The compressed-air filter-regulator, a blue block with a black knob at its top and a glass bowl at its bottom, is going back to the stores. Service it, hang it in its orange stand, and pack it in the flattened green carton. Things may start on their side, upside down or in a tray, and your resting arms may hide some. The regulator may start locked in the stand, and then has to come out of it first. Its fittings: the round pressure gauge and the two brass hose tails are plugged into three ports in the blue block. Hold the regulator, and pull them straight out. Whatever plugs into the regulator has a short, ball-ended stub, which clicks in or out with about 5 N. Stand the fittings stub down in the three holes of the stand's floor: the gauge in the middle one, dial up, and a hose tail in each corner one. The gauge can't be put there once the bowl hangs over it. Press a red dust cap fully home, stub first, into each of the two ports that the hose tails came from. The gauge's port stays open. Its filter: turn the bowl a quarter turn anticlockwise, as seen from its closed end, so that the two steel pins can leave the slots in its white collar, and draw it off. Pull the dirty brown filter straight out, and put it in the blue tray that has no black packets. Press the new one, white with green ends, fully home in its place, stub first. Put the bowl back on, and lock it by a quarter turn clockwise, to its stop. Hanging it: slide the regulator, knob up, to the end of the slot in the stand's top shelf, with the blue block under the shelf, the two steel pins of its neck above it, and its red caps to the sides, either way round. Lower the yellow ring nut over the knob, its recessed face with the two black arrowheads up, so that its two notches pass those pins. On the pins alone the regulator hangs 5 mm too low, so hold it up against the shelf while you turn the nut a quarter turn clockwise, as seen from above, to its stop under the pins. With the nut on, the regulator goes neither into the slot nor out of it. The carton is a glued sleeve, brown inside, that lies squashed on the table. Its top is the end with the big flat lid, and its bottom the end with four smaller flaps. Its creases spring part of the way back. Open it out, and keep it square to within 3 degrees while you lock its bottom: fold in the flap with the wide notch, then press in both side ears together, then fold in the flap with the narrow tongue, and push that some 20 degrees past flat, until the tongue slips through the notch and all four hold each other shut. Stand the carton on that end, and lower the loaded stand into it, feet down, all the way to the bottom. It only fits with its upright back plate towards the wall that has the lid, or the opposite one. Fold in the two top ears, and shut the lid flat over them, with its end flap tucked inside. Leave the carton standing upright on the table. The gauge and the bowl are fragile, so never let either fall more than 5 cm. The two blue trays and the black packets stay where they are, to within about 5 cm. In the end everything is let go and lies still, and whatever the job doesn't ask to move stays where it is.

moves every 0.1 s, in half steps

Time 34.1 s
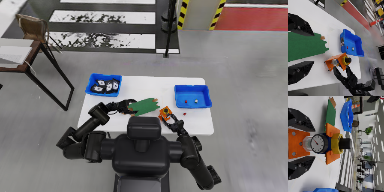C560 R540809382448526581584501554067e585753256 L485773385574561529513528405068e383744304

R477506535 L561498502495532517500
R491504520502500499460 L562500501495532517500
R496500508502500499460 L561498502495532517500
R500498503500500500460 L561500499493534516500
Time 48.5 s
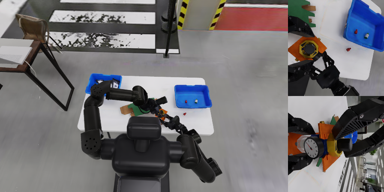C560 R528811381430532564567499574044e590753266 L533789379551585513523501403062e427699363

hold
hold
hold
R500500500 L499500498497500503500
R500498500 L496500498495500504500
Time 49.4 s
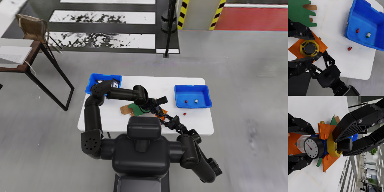C560 R528811381430532564567499574044e590753265 L532789378549587511523500403047e428698363

L500500500500500500460
L500498500500498500460
L498498501500484500490
L500500503500470500490
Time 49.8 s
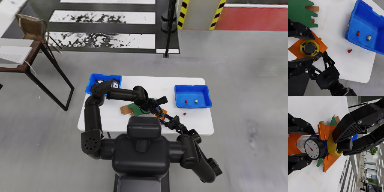C560 R528811381430532564567499574044e590753265 L532789379547587515531500405047e428699363

L500500500499466498490
L502500499499464498490
L500500500499464498490
L502500499500466500490
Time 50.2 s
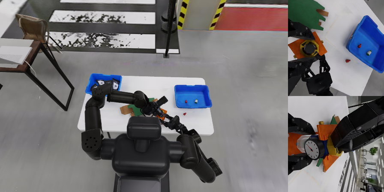C560 R528811381430532564567499574044e590753265 L532789379542586527554500416047e427705362

L500500500498464501490
L502500499498464501490
L502500499499466498490e506544492
L502498499499466498490e507546489
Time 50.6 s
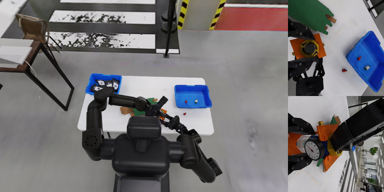C560 R528811381430532564567499574044e590753265 L532789380533587537574500433047e429711361

L502498499499464498490
L502500499500464500490
L502500499500480500490
hold
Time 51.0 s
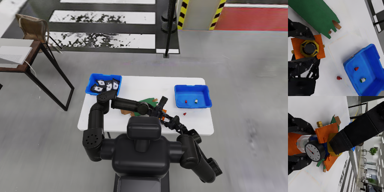C560 R528811381430532564567499574044e590753265 L531789380526587543585500448047e432717360

hold
hold
L500498500500496500490
L500498500500492500490
L500498500500484500490
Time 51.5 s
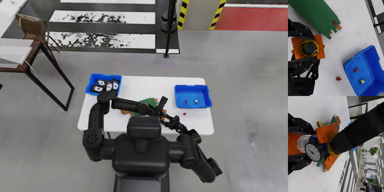C560 R528811381430532564567499574044e590753265 L531789380524587544587500451047e432718359

L500498500500478500490
L500498500499474498490e523502499
L501498502499474498490e527498501
L500500500501486502490
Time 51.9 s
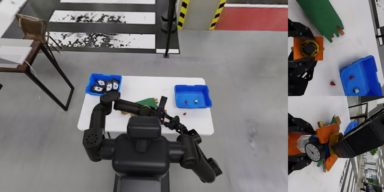C560 R528811380430532564567500574044e590753265 L531788380517587547594499467047e436720359

hold
hold
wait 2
L500494500
L500488500
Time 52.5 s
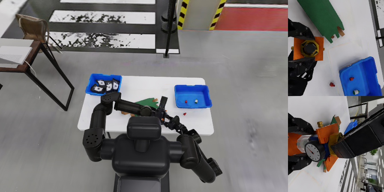C560 R528811380430532564567500574044e590753265 L531788380516587547595500468047e437719359

L500488500
L501484502e503468510
L501480502e506462513
L500484500
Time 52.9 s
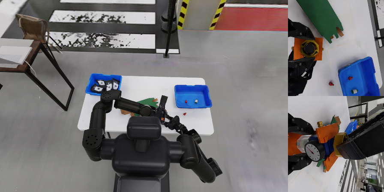C560 R528811380430532564567500574044e590753265 L531785380516587547595499468047e437715361

L502488499
L502486499
L502486499e506470508
L503484500e505464509
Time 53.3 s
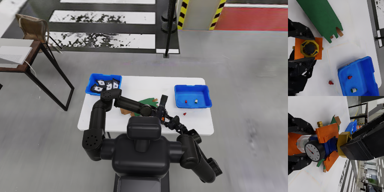C560 R528811381430532564567499574044e590753265 L531783380516587547595499468047e437712362

L498484501
L499488498
L500488500
L500484500e505472506
